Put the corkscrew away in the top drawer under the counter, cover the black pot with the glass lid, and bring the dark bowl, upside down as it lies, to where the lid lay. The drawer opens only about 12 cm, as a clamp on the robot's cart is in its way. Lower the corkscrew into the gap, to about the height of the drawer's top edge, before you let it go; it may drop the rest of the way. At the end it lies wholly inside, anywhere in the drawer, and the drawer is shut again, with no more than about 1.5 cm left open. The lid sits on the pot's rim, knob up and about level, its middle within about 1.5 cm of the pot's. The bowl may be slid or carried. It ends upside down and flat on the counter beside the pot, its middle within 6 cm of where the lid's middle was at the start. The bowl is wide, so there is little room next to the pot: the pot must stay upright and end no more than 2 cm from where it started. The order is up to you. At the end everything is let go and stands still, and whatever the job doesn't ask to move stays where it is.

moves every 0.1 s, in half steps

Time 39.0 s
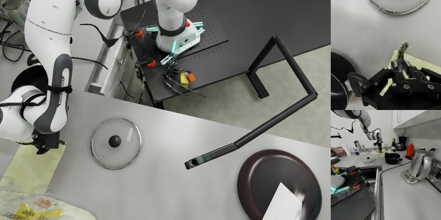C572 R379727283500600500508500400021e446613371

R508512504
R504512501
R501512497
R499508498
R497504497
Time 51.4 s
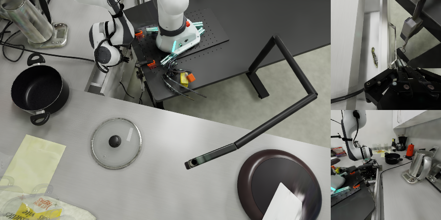C572 R437758410500585552596514477002e445591406

R556546522508502487500
R536568526508502491490
R516584530506500498497
R501582529
R471564528508500504500
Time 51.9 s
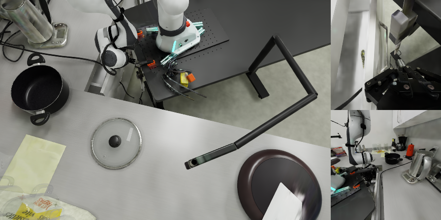C572 R444768414505584554597509477000e438600405

R443544525513502506500
R415524524519502519500
R401510526524500528500
R407504524529502537500
R500500500500500500500
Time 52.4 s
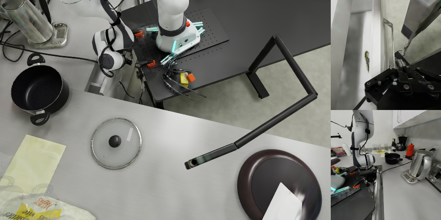C572 R437772416502582557596515475000e434605405

R500500500500500500500
R520500498496500495500
R517496507
R515494508
R511494507
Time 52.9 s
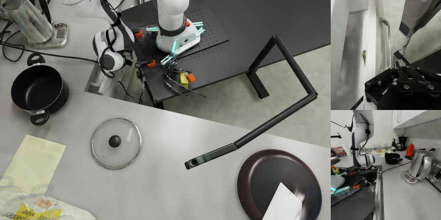C572 R439773415503583556596514474000e434606404

R506494506
R506494506
R504494507
R504494511503496495500
R502494518504494492500
R492494521504494494500
R483494525507496496500
R468494525511498503500
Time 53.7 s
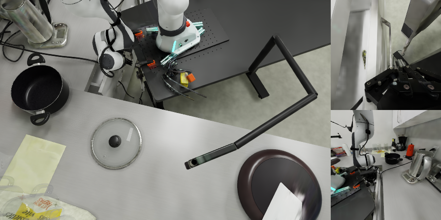C572 R438773416503583556596513476000e434606405

R456494525514498510500
R444494527522500522500
R433494528528502533500
R419496529531500544500
R408498528529500551500
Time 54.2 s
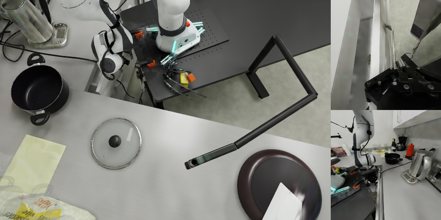C572 R432772419494577563593527476000e434607401

R406498527528500554500
R403498525526500555500
R408496526524498553500
R415496524520498548500
R428496519516496541500
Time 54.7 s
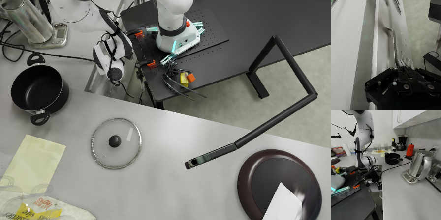C572 R420773422475565572581555479000e434613393

R439494518514498535500
R446494516512498530500
R450492514513498527500
R452492514513496525500
R456492514511496522500
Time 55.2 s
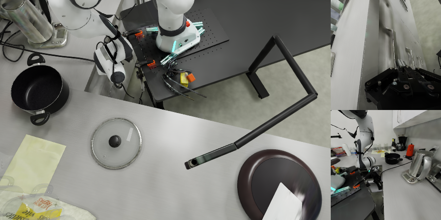C572 R415773423467559574572566480000e434616389

R456492514511496520500
R456490514511496520500
R462490512509496516500
R466490511509496514500
R470490510509496510500
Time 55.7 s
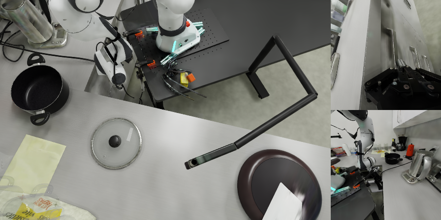C572 R413773423464556575568570481000e434618387

R473490509509496508500
R473490509509496508500
R475488508509496508500
R475488508509496508500
R475488508509496508500
R475488508509496508500
R475488508507496508500
R477488507506496506500
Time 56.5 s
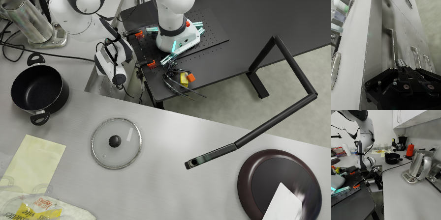C572 R412773424463554575568571482000e434619387

R477488507506496506500
R477488507504498505500
R477488507504498505500
R477488507504498505500
R477488507504498505500
R477488507504498505500
R477488507504498505500
R477488507504498505500
R477488507504498505500
R488484502503498501500
R499478496501498497500
R526460477499498484500
R554440459495498472500
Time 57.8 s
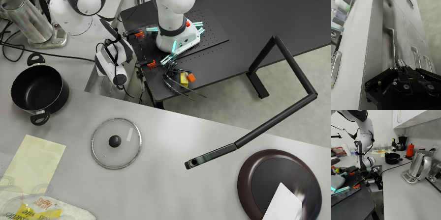C572 R413773423462554575569570484000e435616386

R562392438486496463514
R566352424477494457506
R555316419471492457510
R548294423467490458500
R550294416464490459515
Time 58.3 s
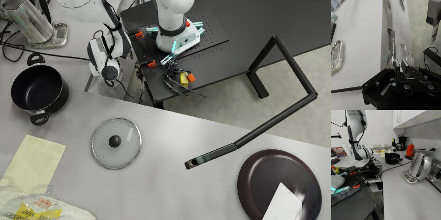C572 R418752406474571565584550480014e449593394

R554304409460488461510
R563330389457486464520
R568352375451484467512
R572376361451486472523
R570392355450486474514
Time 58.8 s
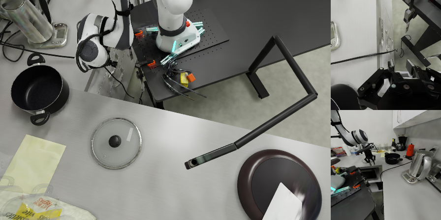C572 R425727383488589544593525474036e476571404

R567410350451486478524
R562424343453486480514
R558446336458484482520
R551464328463484485512
R538490321471486488512
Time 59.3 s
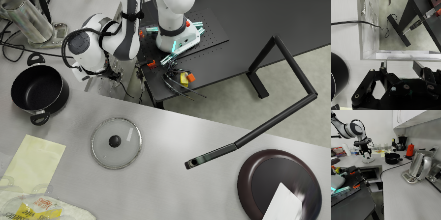C572 R437714349499599515598504478068e490568404

R532512315476486491506
R526540310482488491506
R525560307485490492500
R518568311489492493500
R514572319490492495500
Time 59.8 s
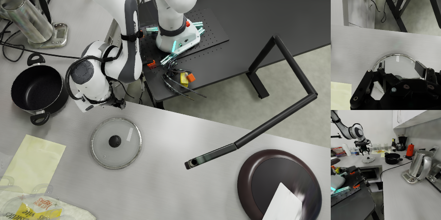C572 R442719317500600505599501487075e478574393

R510566337492494496500
R505558353493494498500
R501546380496496499500
R499536399
R496526430498498501500
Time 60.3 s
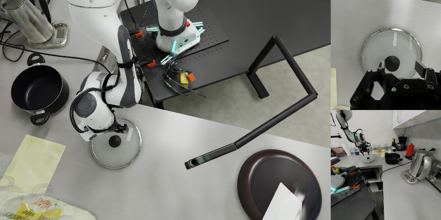C572 R445728294501600500600499491075e466585379

R495518451
R495510472
R493502485
R496498493
R497498497
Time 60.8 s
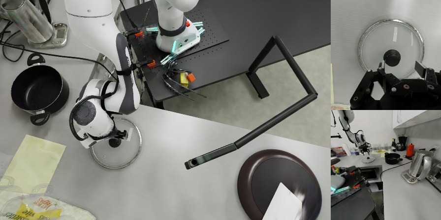C572 R444730289502600500600498492075e464589376

hold
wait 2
R496520499
R492544501
R494562500
R495572497
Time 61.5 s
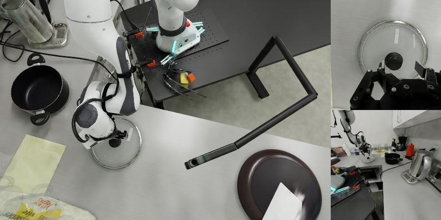C572 R443734290501600502600500492075e464591374

R498560492
R498546488
R500524487
R498508488
R498500488
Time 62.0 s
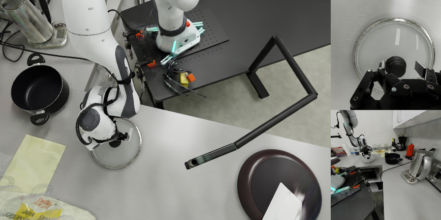C572 R443742290501600503600499492075e461596371

R499498490
R499498492
R500498494
R500500494
R501500496
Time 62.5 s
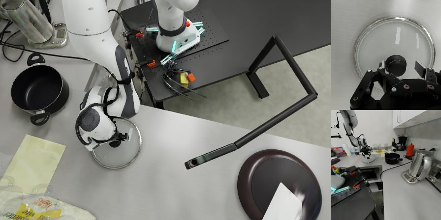C572 R443742290501600502600499492075e461596370

R501500496
hold
hold
hold
hold
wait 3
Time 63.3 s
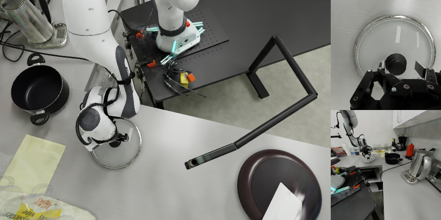C572 R443741289501600501600499492075e461596370

hold
hold
hold
R501500502500500500490
R501500502500500500490
R501500502500500500460
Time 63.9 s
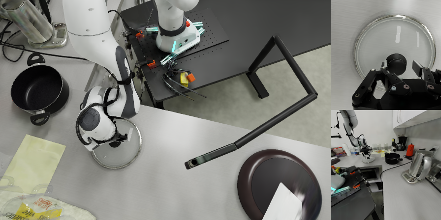C572 R443742289501600501600499492062e461596370

R501500502500500500460
R501500502500500500460
R505500503500500500460
R507500502500500500460
R505500503500500500460
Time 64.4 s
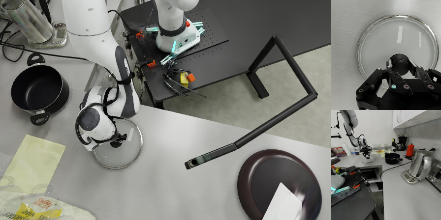C572 R443742289500600501600500492044e461596370

R505500503500500500460
R505500503
R505500503
R505500503
R505500503
R505500503
R505500503
R505500503
R505500503
R505500503
hold
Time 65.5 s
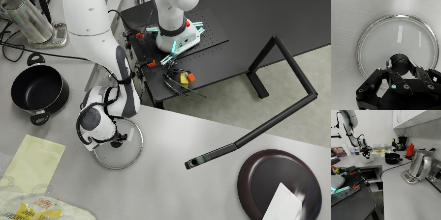C572 R443742289500600500600500492044e461596370

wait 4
R499488503
R497478503
R496446506
R492414507
R485368507
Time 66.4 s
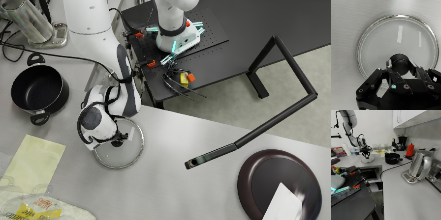C572 R444739289500600501600500491044e462594372

R479330507
R460310519
R447308532
R421336555
R399368571
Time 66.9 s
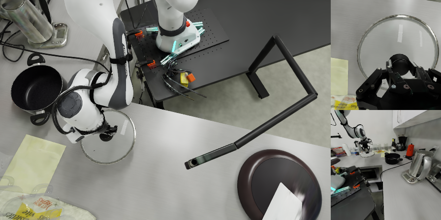C572 R436714292499600501600501490044e468582383

R380412583
R371444588
R366464586
R365474584
R365474578
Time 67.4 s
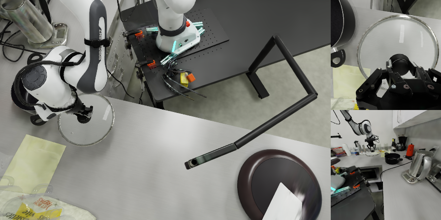C572 R413709310499600502599501490044e467579392

R364472572
R359472563496498495490
R355474560496498495490
R350478557496498495490
R349482558494496496490
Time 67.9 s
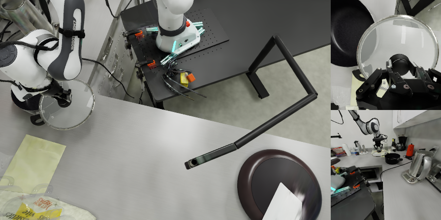C572 R389709327498600503599502489044e460581397

R347482559494496496490
R345484561494496496490
R350482557496496495490
R356482554494496496490
R369482545494496496490
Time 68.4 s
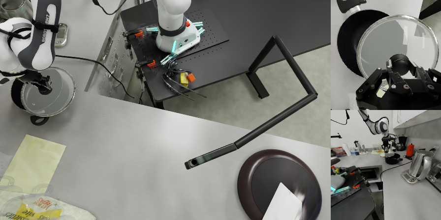C572 R366710342499600503599502489044e451587400

R382482539494496496490
R400482529494496496490
R413480522494496496490
R430478512494496496490
R443476506494496496490
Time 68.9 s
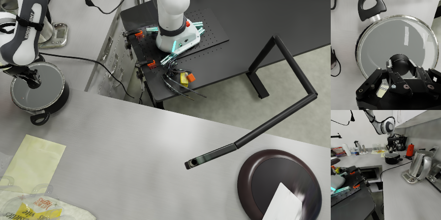C572 R353711348499600503599501490044e445593401

R458474501494496496490
R468474498495496497490
R474474498495496497490
R476474497495498497490
R476474497495498497490
R476474497495498497490
R476474497495498497490
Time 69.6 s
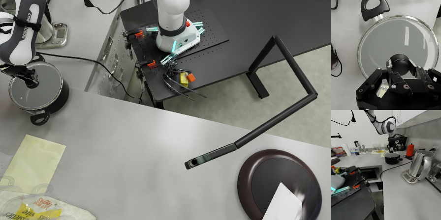C572 R351711348499600503599501490044e443594401

R476474497495498497490
R478476497495498497490
R482482497
R491490497
R496496495
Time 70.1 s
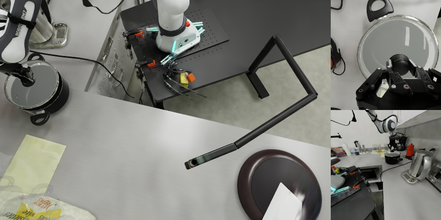C572 R348708349500600502600500491044e443595402

R500498494
R500496494
R500496494
R501494496
R501494496
R501496496
R501496496
R501496496
R501494496
R497508499
R497520503
R497524505
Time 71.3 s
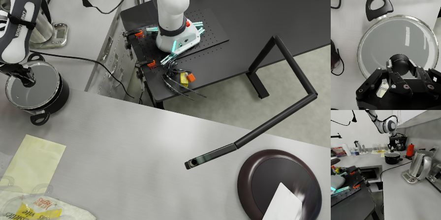C572 R349710349501600502600499491044e442595402

R497528503
R494526500
R491522499
R489520497
R489516499
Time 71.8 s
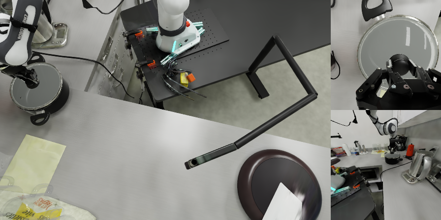C572 R349714350503600501600497491044e441597402

R489514499
R489516499
R489512499
R489508499
R489504499
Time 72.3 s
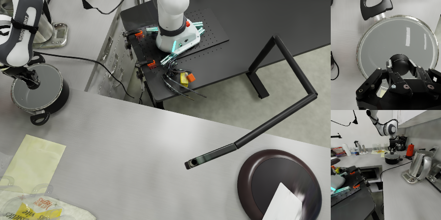C572 R349716349503600501600497490044e440598402

R489504499
R490504501
R492504502
R492504502
R492504502
R492504502
R492504502
R495504504
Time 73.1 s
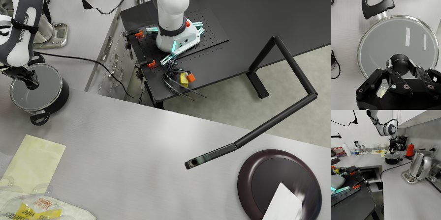C572 R348716349502600500600498491044e440598402

R497504503
R497504505
R499504504
R499504504
R499502503
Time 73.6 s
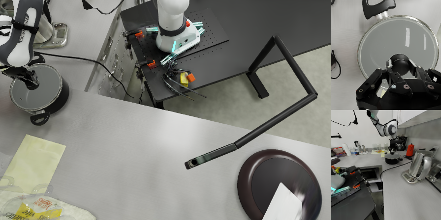C572 R348717349501600500600499491044e440598402

R501500502
hold
hold
R501498502502500499530
R501498502502500499530
R501498502502500499530
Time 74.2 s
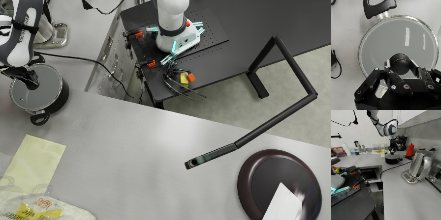C572 R347716349500600500600500491057e440599402

R505500503502500499522
R509506503502500499512
R511506503
R511506503
R511506503
R511506503
R511506503
R511506503
R511506503
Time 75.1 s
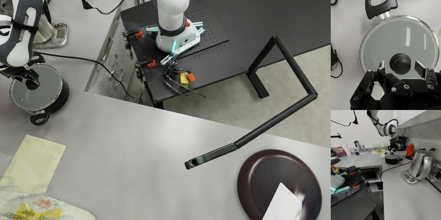C572 R347716349500600500600500491074e440598402

R509504503
R507488502
R506472500
R513434496
R524400490
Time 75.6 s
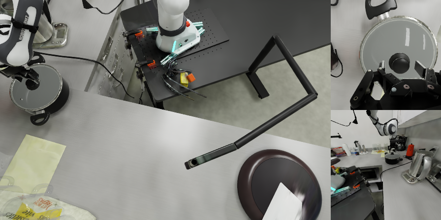C572 R347714349499600500600501492074e441597402

R569404461
R613422434497502497500
R650454411
R670478402495502497500
R671490400494504500494
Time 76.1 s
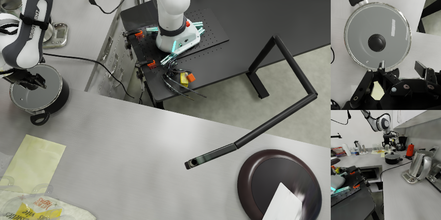C572 R366703334499600500600501493073e451587400

R668494403494504500494
R663492407492504501493
R659490408492504501500
R658490410492504501493
R659492412492504501500
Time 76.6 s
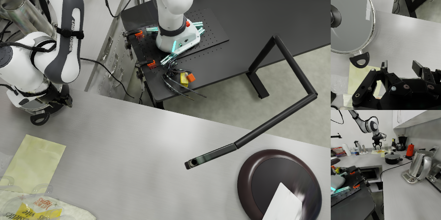C572 R396704315499600497600501494062e462580395

R662496417490504501492
R664498423490504501495
R667504433487502500492
R667506439487502500495
R667510445485500499491
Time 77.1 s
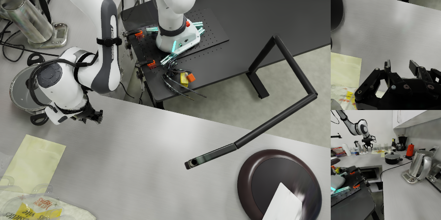C572 R428708299499600491600501496050e471576392

R669510449485500499494
R669512451485500499490
R669512451487500498494
R667512450487498498491
R664512448485496501495
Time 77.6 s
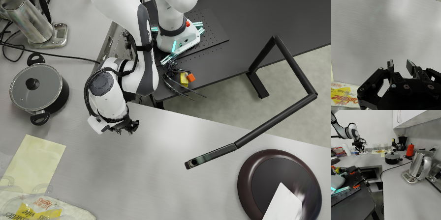C572 R462713290501598483600499499036e478575387

R663512446483490499490
R665516444480486496494
R665520444477478493491
R664524442475472489495
R665528444472466486491
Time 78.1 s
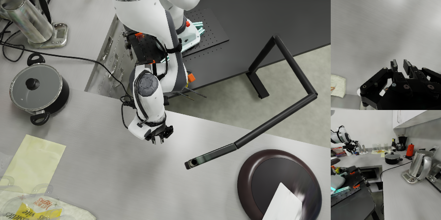C572 R495715281507595470599497515022e483577381

R667530443469460483495
R665530444466454480491
R661530445464448480495
R655530445462444479492
R653528439460442480500
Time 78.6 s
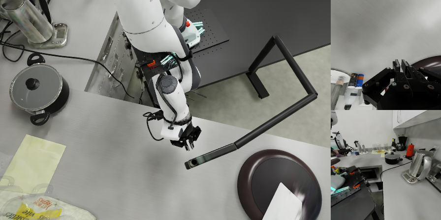C572 R528719276530585457588492546010e480587368

R645528436462444479492
R640526433464446480500
R626524434467452481494
R611520434469458483500
R587516438472468484500
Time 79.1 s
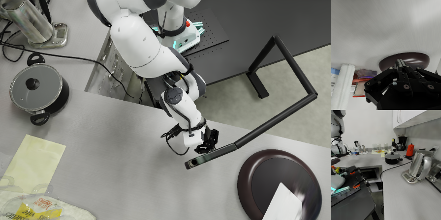C572 R553723272553573457567495574001e474603356

R569510442474474485500
R543506446480484490500
R526502451485490492500
R511500456490496495490
R500496462492498496498
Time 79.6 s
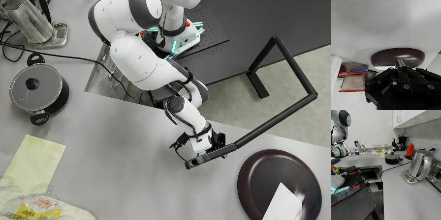C572 R562725269561566457559498581001e471614351

R495496466493500498498
R490496470
R491498471
R491498471
R491498471
R491498471
R491498471
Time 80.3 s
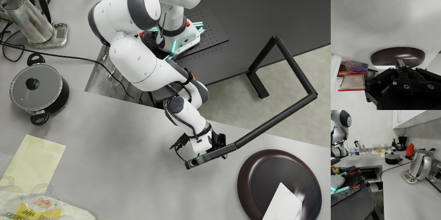C572 R562725268562566457558499581000e470615351

R491498471
R492498475
R494500483
R499502492
hold
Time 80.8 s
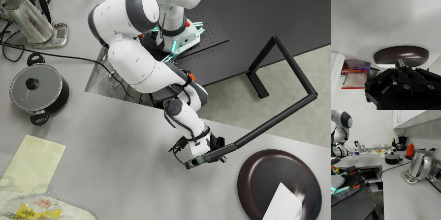C572 R561725265562564455559500581000e469617350

hold
hold
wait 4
R515502501503498501500
R529502499502496499500
R573502493500492500500
